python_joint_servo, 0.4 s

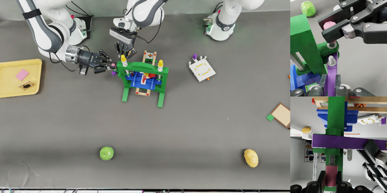R joints 16 -9 8 -153 111 122 35, 389 -155 275, 18 96 -24, -98 18 -2, 17. L joints -55 20 -11 -112 71 152 -93, 334 -121 224, 60 -35 -72, -51 -86 -1, 13. Camera 827 39 1061, -32 -4 -95, 0 100 -4
right.servo_j([0.271, -0.154, 0.146, -2.667, 1.941, 2.131, 0.606])
right.gripper.move(0.017)
left.servo_j([-0.965, 0.349, -0.184, -1.959, 1.232, 2.656, -1.616])
left.gripper.move(0.013)

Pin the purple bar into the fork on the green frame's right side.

right.servo_j([0.270, -0.100, 0.148, -2.657, 1.948, 2.134, 0.576])
right.gripper.move(0.000)
left.servo_j([-0.965, 0.342, -0.183, -1.968, 1.234, 2.659, -1.619])
left.gripper.move(0.000)
